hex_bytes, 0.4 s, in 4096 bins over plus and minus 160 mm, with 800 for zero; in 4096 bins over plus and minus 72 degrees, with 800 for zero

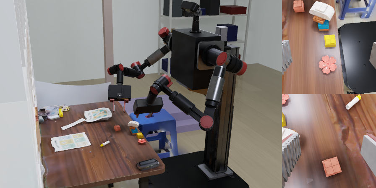R -133 770 1826, 0 71 -70, -100 -7 -6, 54. L 16 721 1640, -17 73 66, 97 0 25, 69. Camera 904, 0 34 94, 100 0 0

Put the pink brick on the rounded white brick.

5898D7A1D8D76E27183D580080080080080080004B
